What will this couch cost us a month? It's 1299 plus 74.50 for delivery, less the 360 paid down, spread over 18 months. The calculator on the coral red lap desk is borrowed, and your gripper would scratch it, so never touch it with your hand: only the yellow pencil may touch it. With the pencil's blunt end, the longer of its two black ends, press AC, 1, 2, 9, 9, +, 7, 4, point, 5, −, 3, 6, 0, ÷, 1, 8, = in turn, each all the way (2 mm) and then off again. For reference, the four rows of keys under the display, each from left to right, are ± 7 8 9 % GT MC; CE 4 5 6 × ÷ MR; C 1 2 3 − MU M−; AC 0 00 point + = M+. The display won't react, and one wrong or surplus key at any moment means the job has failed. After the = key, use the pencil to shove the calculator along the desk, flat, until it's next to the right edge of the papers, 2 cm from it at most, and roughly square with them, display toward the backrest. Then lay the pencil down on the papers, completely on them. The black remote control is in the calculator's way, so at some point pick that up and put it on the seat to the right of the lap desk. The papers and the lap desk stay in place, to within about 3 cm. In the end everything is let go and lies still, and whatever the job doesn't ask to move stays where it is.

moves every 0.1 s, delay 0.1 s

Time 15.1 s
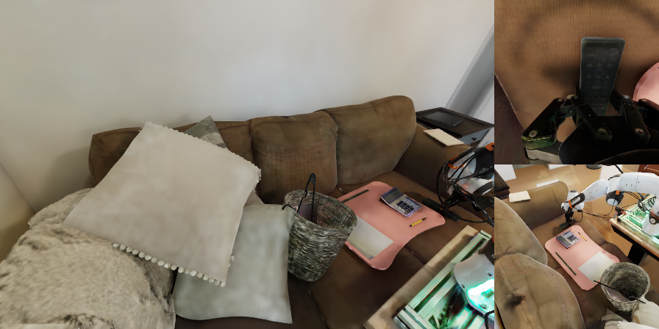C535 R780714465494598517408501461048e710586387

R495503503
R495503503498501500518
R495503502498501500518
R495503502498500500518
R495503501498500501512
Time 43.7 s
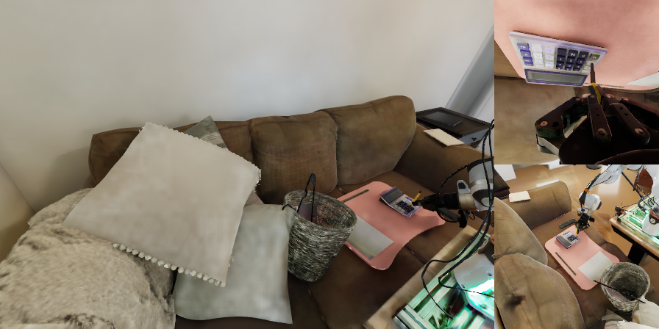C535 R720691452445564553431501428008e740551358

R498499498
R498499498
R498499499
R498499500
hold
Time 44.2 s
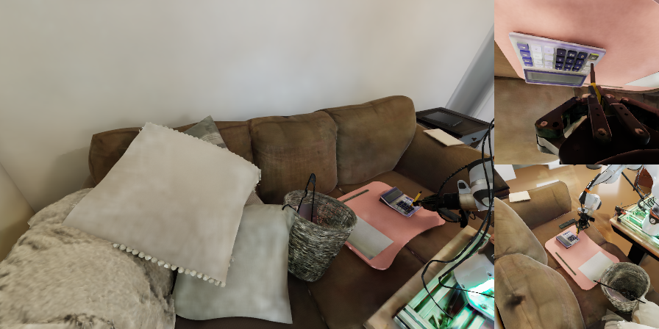C535 R720691451445565552431501427008e740550358

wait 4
R499504500
R499507500500500501492
R498507501
R498509502
R498511503
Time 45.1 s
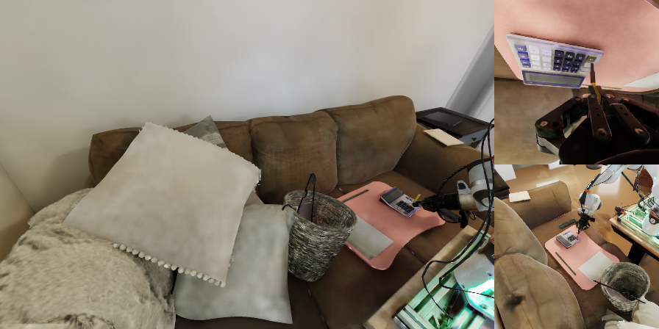C535 R720691450445566551432500427008e739550358

R499513504
R500515505e504521495
R500513506e504521495
R501512507
R502510507
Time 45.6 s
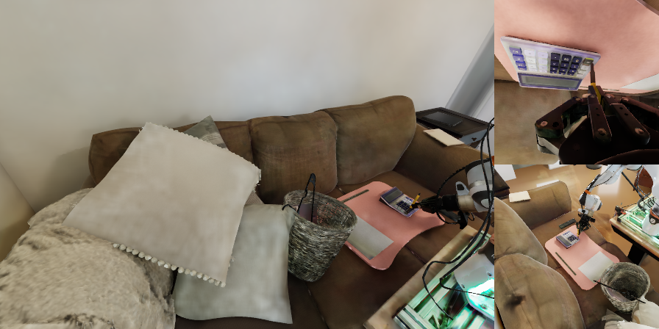C535 R719693449444566550433500426008e739551359

R504509508
R504508508
R504508508
R502507507501502502492
R501506505501502502492
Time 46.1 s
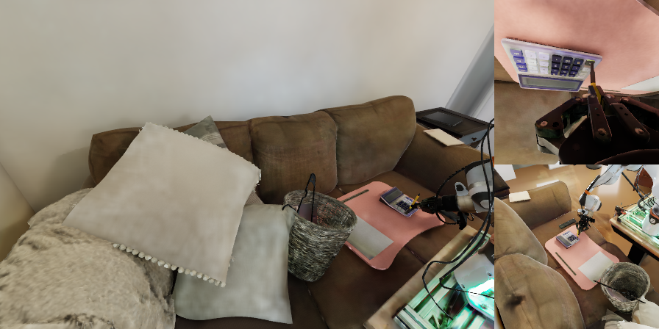C535 R719694450444566550433500426008e739552359

R500505503
R500505502
R500505502
R500505502
R499505502
R499490501
R499474501
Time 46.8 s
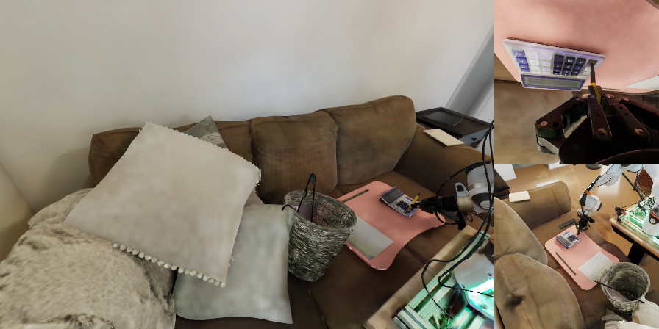C535 R720694451444565552432500427008e740554357

R503472512
R505472518
R505477517
R502490510
R499501503498498500492
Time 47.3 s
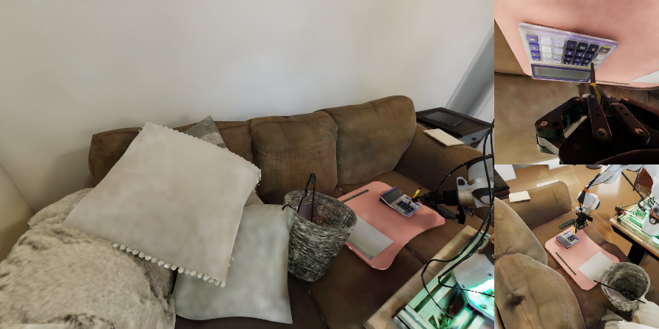C535 R722689456445564554430501428008e740552358

R497505499498498500492
R497509497
R497510498
R497511499
R497511499
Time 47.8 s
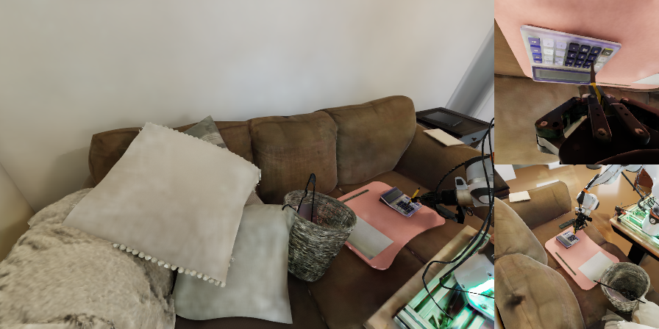C535 R722690458445565553430500428008e739553359

R497510500
R497510500
R498507500
R498504500
R498504499
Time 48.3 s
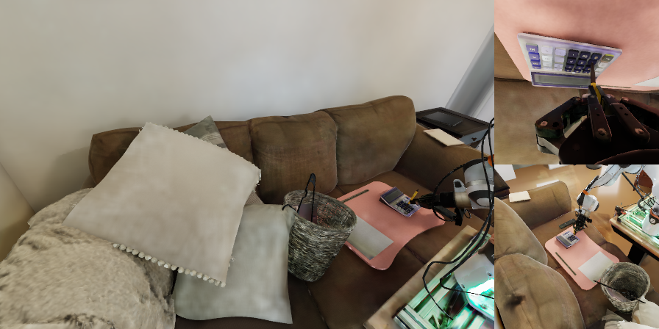C535 R722693458445564553430500428008e739556360

R497504499
R497504499
R497504499
R497504499
R497504498
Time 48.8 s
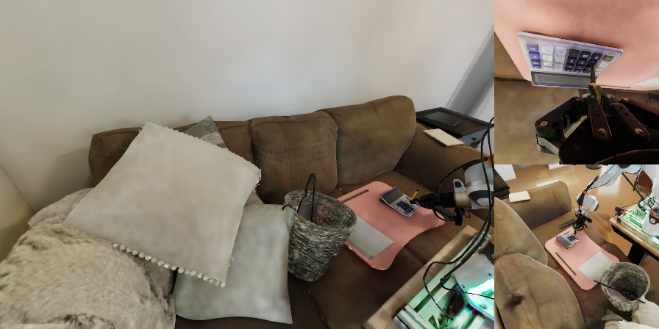C535 R722694458444564553431500428008e739556360

R497504498
R498504498
R498489498
R498475498
R505472503
R512472507
R511475505
R507488502
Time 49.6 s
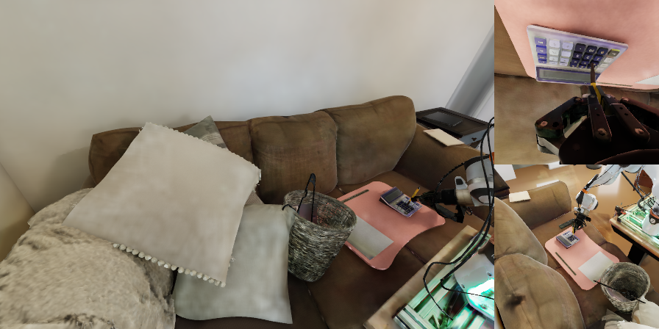C535 R724690460445564554431501428008e739555361

R502499498
R499504496
R498506497
R499506499
R499506500
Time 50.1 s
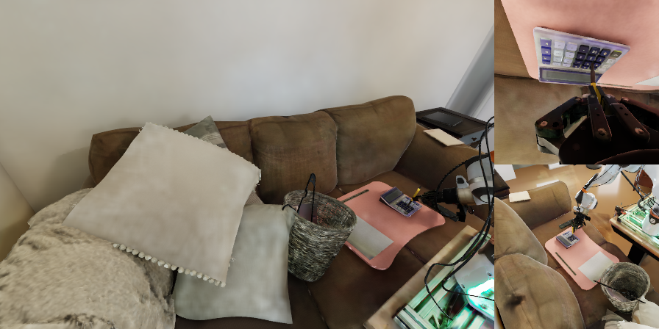C535 R725691460445565552431500427008e738554362

R500506500
R500506501
R500506501
R500504501
R499504501
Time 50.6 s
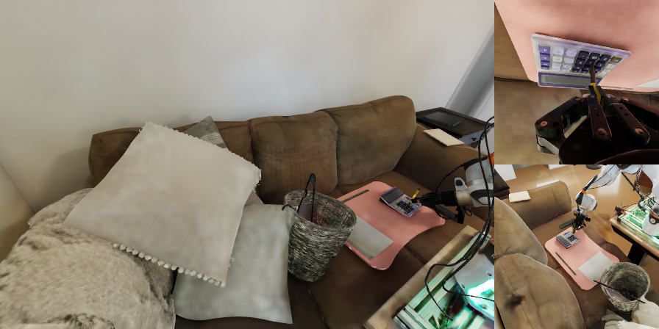C535 R725693460444565552431500427008e738557362

R499504501
R499504501
R499504500
R499504500
R499504500
R499504500
R499504500
R499489500
R499474501
R499472511
R498470520
R496475526
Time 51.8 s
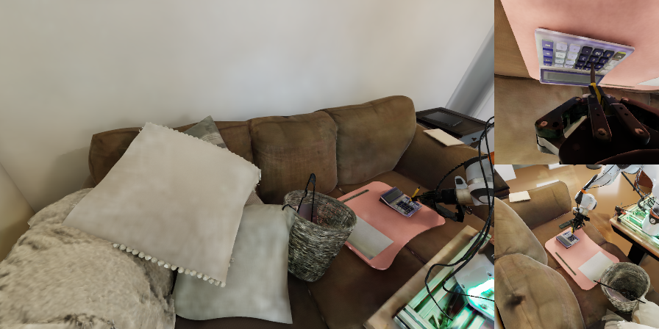C535 R726691462444564553431500427008e737556363

R495481528
R496487522
R498497513
R500504504
R502507499
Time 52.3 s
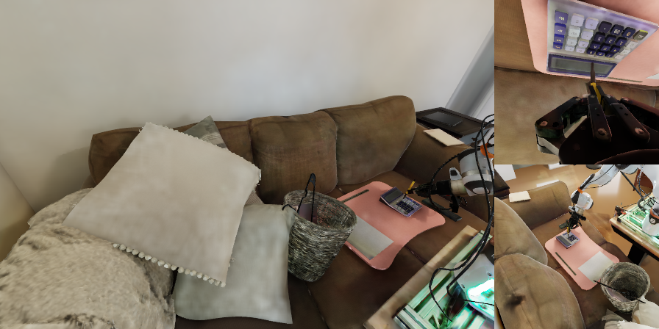C535 R724688471445565552432501427008e735555368

R502509498
R501508500
R500507501
R500506502
R500505502
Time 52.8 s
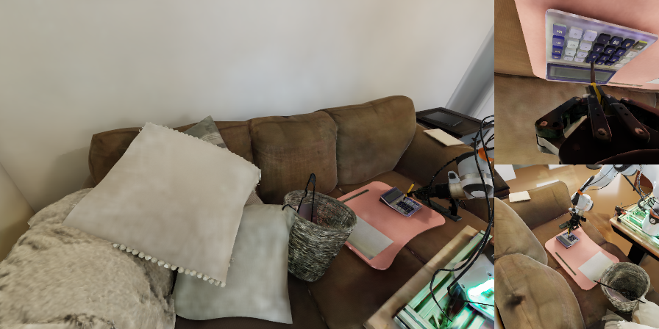C535 R725692470445565552431500427008e734558368

R500505502
R500504502
R500504501
R500504500
R500504500
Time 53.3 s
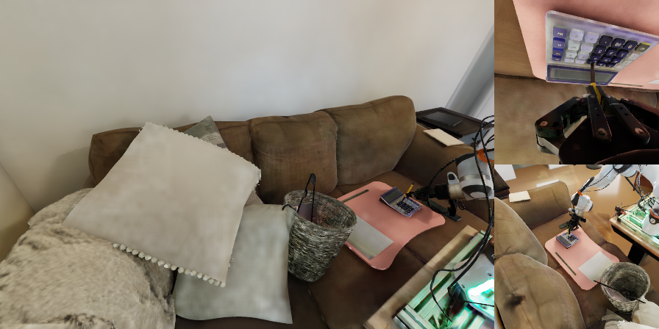C535 R724693470444564552431499427008e734560368

R500504500
R500503500
R500503499
R500503499
R500503499
R500489499
R500474499
R500472499
R500471498
R498481496
R497490495
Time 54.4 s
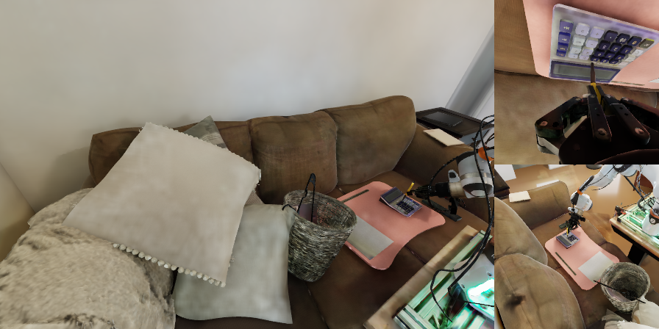C535 R726691472445565553432501427008e734559369

R496494494
R496498494
R496501495
R496502497
R497503498
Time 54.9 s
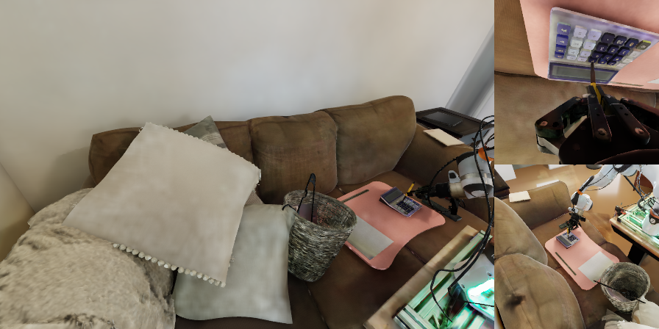C535 R725692471444565552432500427008e734559369

R499503500
R501504501
R501504501
R501504501
R501503501
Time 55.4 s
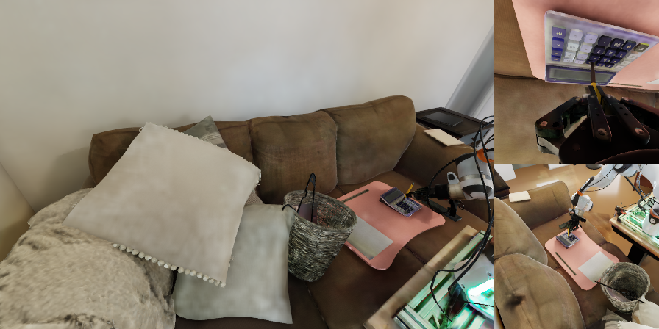C535 R724693470444565552432499427008e734560369

R501503501
R501503501
R501503501
R501503501
R501503500
R501503500
R501489500
R501475500
R513473492
R525472482
R532475474
R532479469
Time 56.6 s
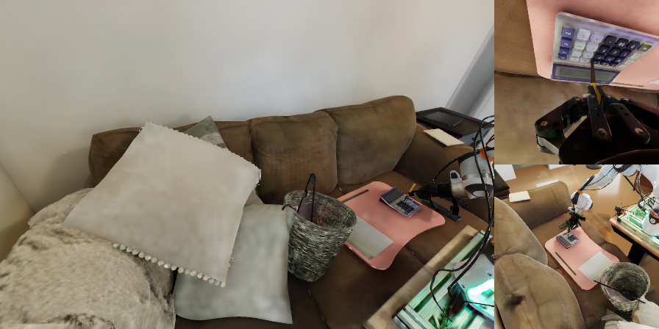C535 R729691470445565552431501427008e735559368

R526482471
R514490479
R504496488
R498498495
R496500499
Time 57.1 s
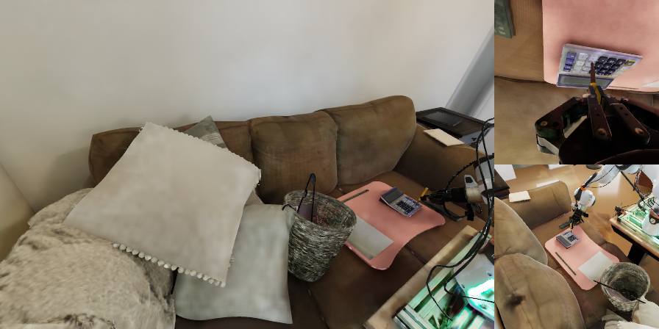C535 R737691462445565552431500428008e737557363

R496502500
R498503500
R500504501
R501504502
R501504502
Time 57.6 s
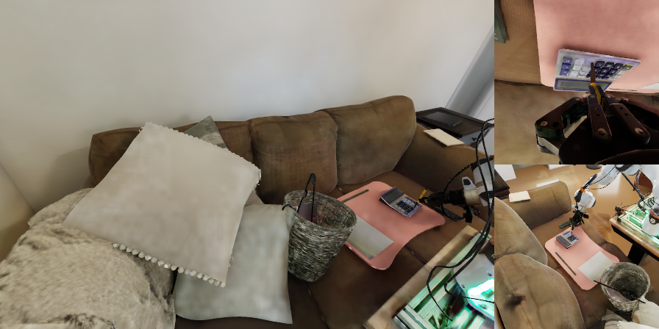C535 R736694462444565551431499427008e737559364

R501503502
R501503502
R500503502
R500503502
R500503502
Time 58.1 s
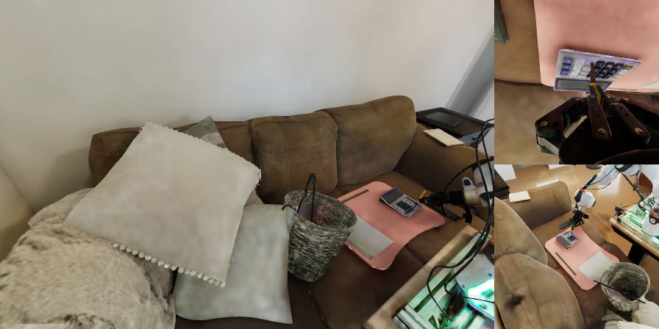C535 R736694462444565552431498427008e737560364

R500503501
R500503501
R500503501
R500503501
R500489501
R500475502
R487472504
R473470505
R461473504
R453477503
R453480501
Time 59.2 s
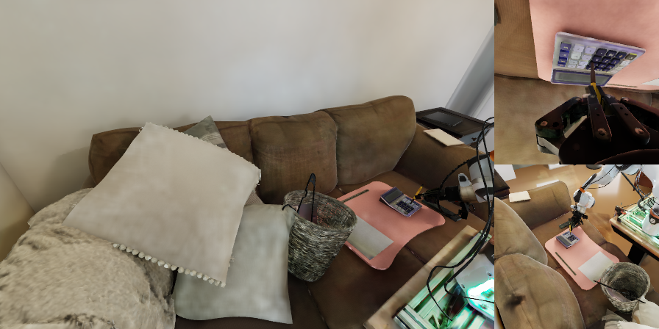C535 R730691465444564552432499427008e737557364

R458482499
R467482497
R480489496
R491494494
R497496495
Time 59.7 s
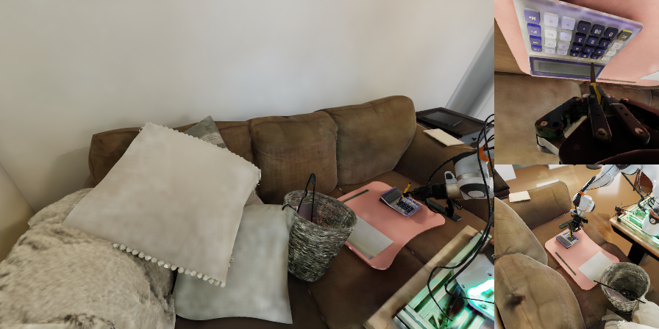C535 R717691467443565551432498427008e736556366

R499499495
R499501497
R498502498
R499503500
R500504502
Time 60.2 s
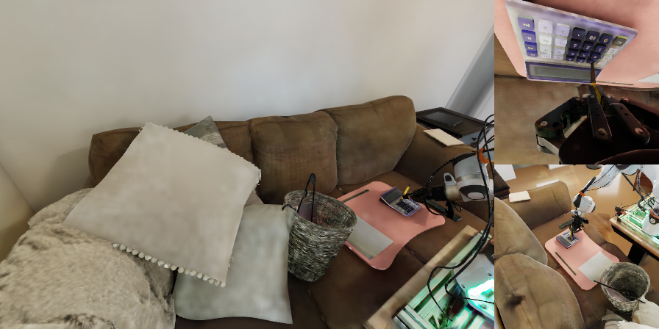C535 R716693465443565550432498426008e736557366

R501504503
R501504503
R501503502
R501503502
R501503502
R501503502
R501503502
R501503502
R501503502
R501503502
R501489502
R501474502
R507471494
R511470486
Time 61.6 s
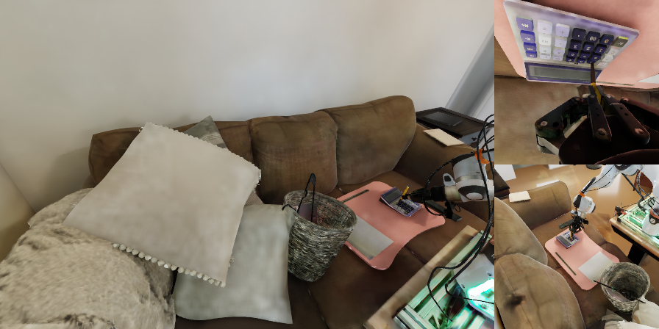C535 R716693466443565550432498426008e736558366

R510472483
R505483483
R500491486
R496495490
R495498493
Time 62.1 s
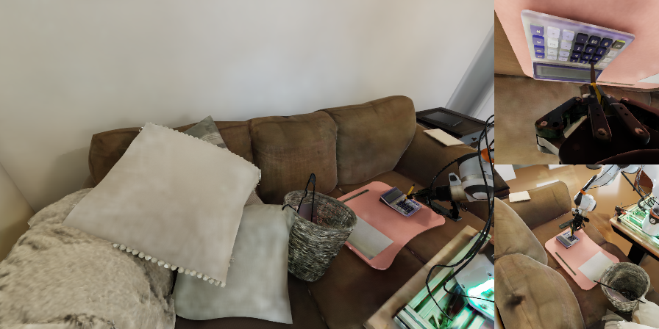C535 R720691464445566551431499427008e737555364

R495499496
R496500497
R497501498
R499502500
R500503501
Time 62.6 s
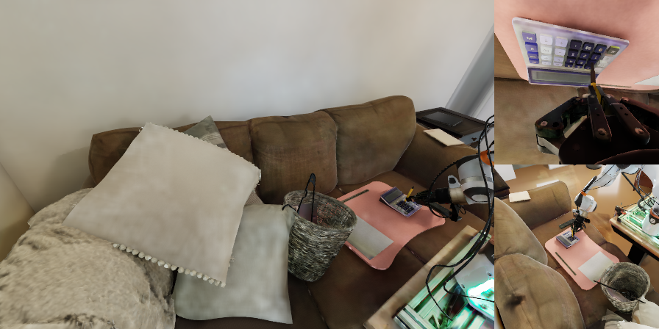C535 R719693462444566550432498427008e737556364

R500503501
R500503501
R500503501
R500502501
R500502500
R500502500
R500502500
R500502500
R500502500
R500488500
R500474500
R513472498
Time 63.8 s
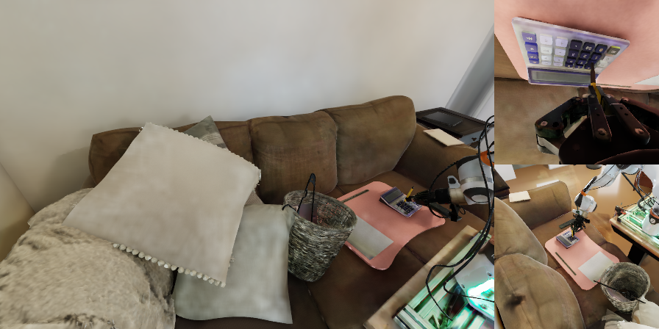C535 R719693462444565551432498427008e737556364

R526471495
R536475491
R538479489
R532483490
R518492493
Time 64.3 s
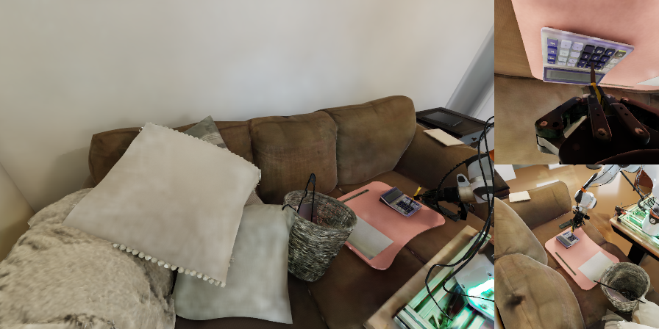C535 R729690461445565552432500427008e738554363

R507499496
R500500498
R498503500
R498504501
R499504502
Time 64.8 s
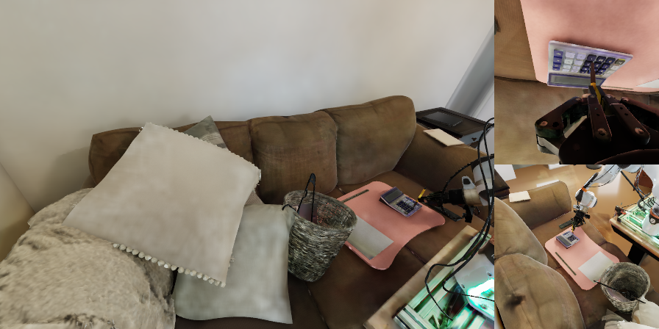C535 R732691459445565552432500427008e738555362

R499504502
R500504502
R500504502
R500503501
R500503501
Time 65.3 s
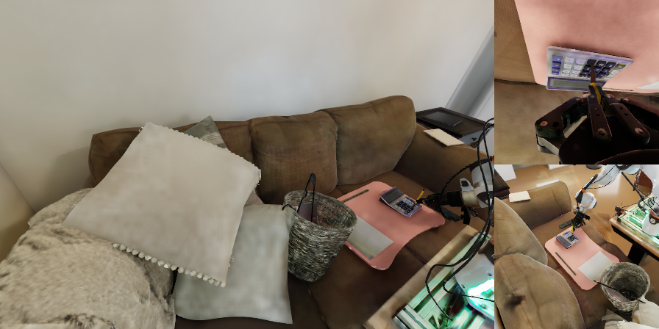C535 R732694459444565552432499427008e738558362

R500503501
R500502501
R500502501
R500502501
R500502501
R500502501
R500502501
R500488501
R500475501
R491471506
R482469510
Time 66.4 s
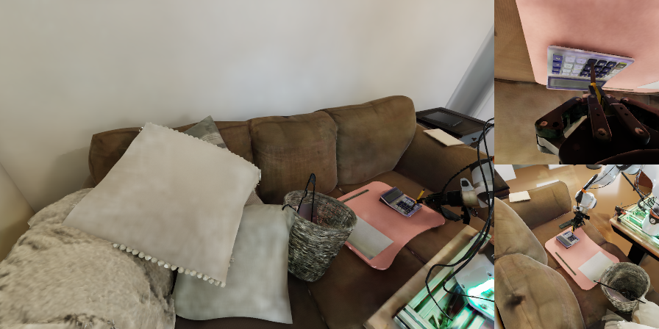C535 R732693460444564552432500427008e738558363

R472472512
R469476511
R475481506
R484490501
R493496497
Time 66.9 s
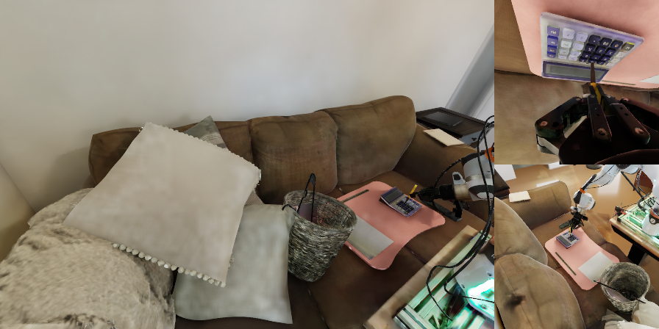C535 R724690466443564552433501426008e737556364

R498497496
R500500496
R499501498
R499502500
R500503501
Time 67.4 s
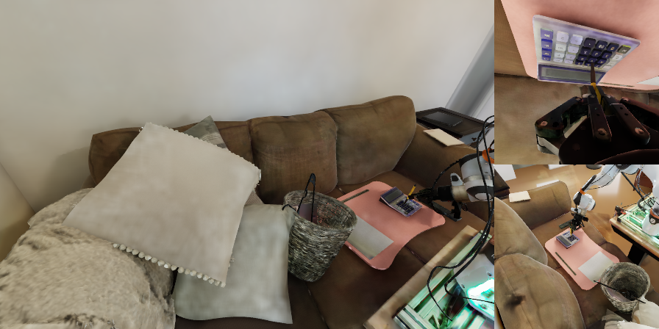C535 R723692464443565551433500426008e736556365

R501504503
R502504503
R502503504
R501502503
R501502503
R501502503
R501502503
R501502503
R501502503
R501502503
R501502503
R502488503
R502475503
R513472505
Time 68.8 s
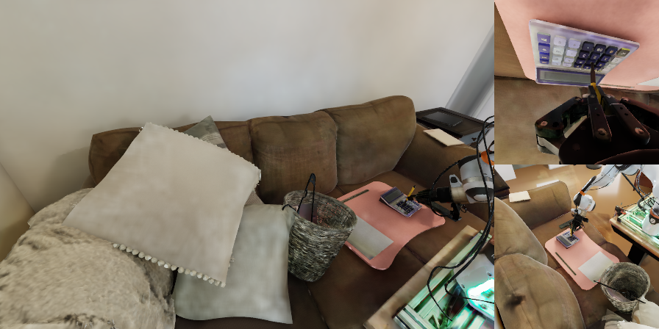C535 R723693464443565551433499426008e736558365

R524471506
R532474506
R534478504
R526483501
R515494500
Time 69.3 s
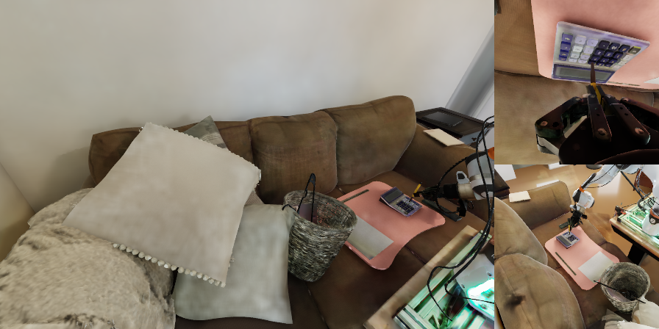C535 R730689467445565552432501427008e736556365

R504501500
R499503501
R497505502
R498505502
R500505502
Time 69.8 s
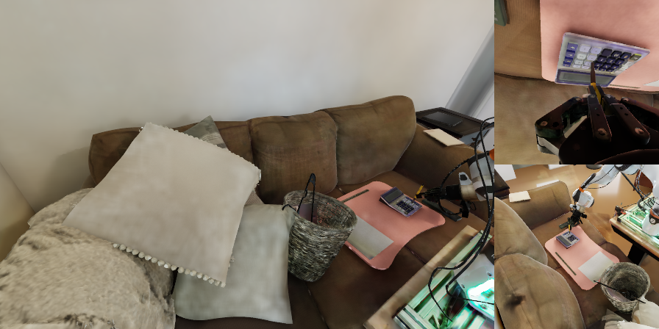C535 R734691466445565552432500427008e736558366

R501504502
R502503502
R502503503
R501503502
R501503502
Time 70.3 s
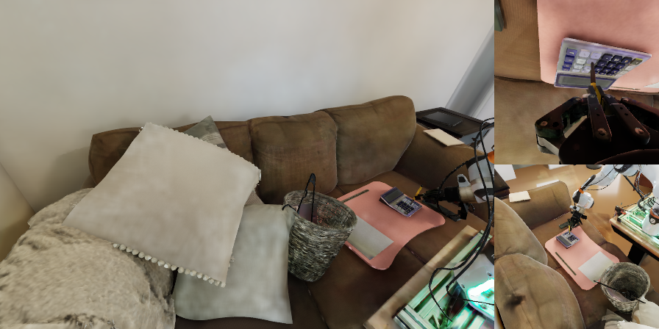C535 R734693466444565552432500427008e736560366

R501503502
R501503502
R501503502
R501503502
R501503502
R501503502
R501503502
R501489502
R501475502
R492472496
R485471490
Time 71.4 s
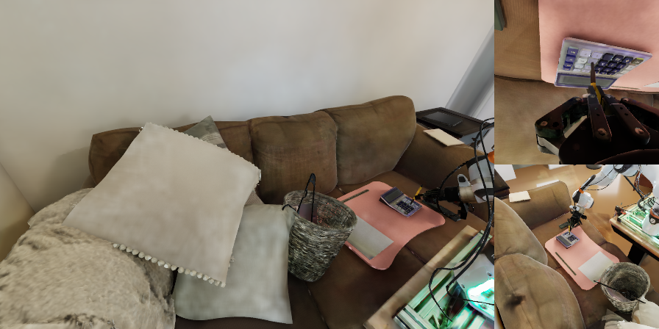C535 R734693467444564552432500427008e736560366

R483473487
R486483487
R492490489
R497493492
R499496495
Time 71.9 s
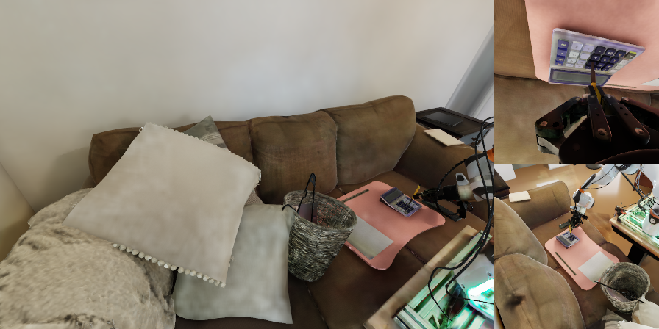C535 R730691465444565551433499426008e736557366

R499498496
R499500497
R499502498
R501503500
R502503501
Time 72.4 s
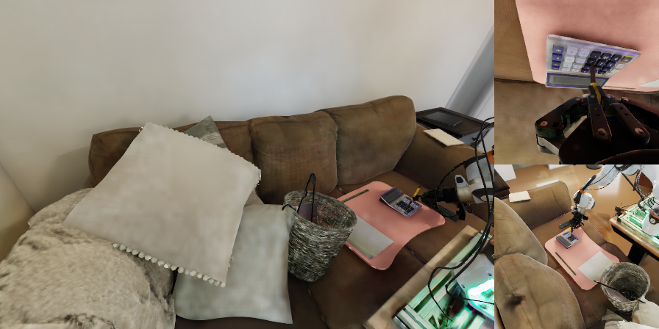C535 R729693464443566550433498426008e736558365

R502503501
R502503501
R502502501
R502502501
R502502501
R502502501
R502502501
R502502501
R502502501
R502488501
R502475501
R498471509
R493469514
R492472512
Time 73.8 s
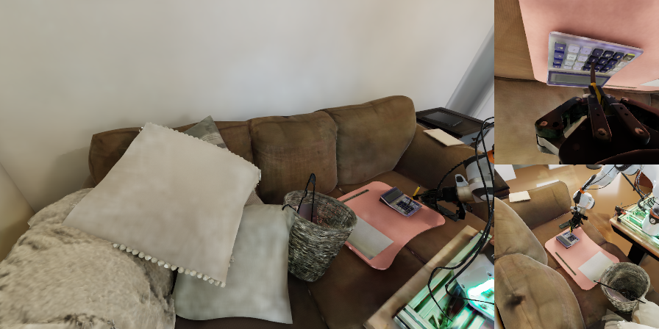C535 R729692465443565551432499426008e736558366

R493484507
R495494501
R497497498
R498501497
R499503498
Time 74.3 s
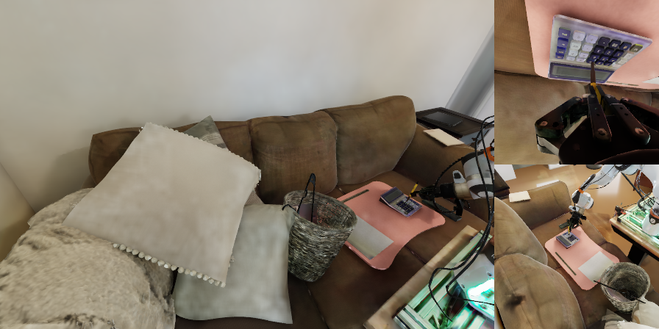C535 R728690468443565551433500426008e735557367

R499504500
R500504502
R501504503
R502504504
R502503504
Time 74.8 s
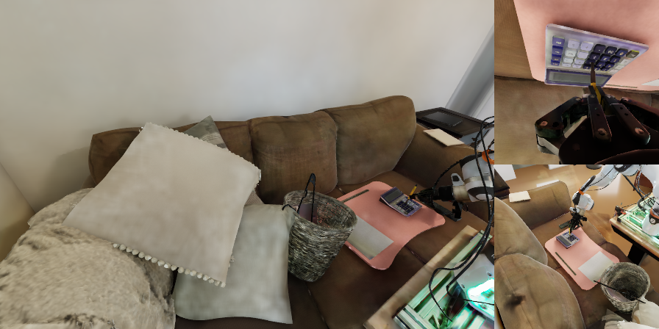C535 R727693467443565551433499426008e735559367

R502502504
R502502504
R502502503
R502502503
R502502503
R502502503
R502502503
R502502503
R502488503
R502474503
R499472490
R496471476
R492474463
R490477457
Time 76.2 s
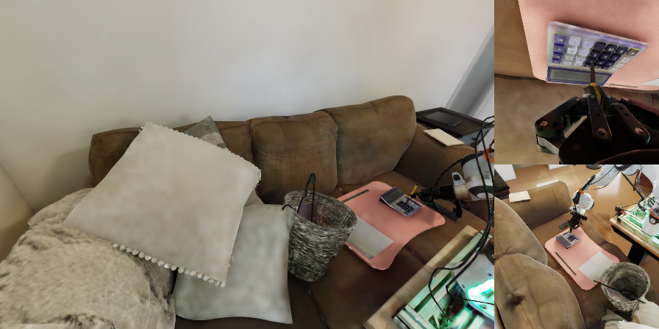C535 R727691466444565551433499426008e736557366

R490478461
R492486473
R493492484
R494493493
R495496497
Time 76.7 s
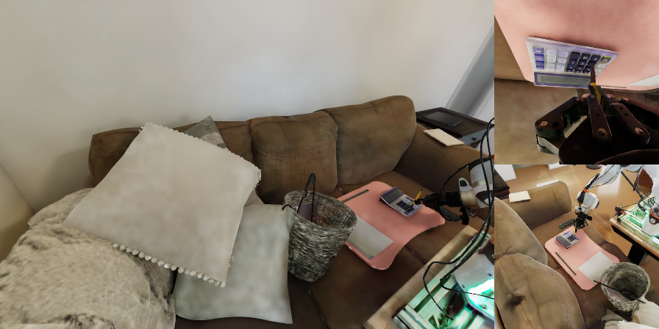C535 R725691455443565550432498426008e739554360

R496498498
R497501498
R498503499
R499504500
R501504501
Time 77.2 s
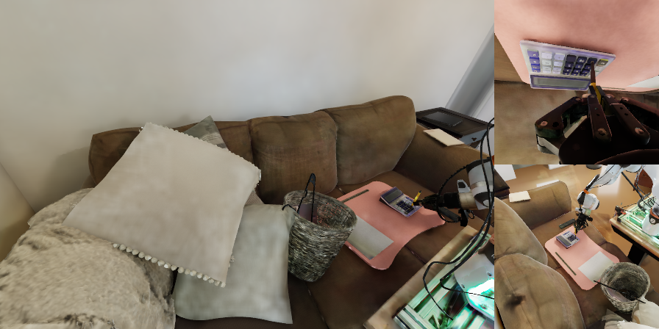C535 R724693454443565550433498426008e739555360

R501502502
R501501502
R501501502
R501501502
R501501502
R501501502
R501501502
R501501502
R501501502
R501487502
R501474502
R509471514
R517468526
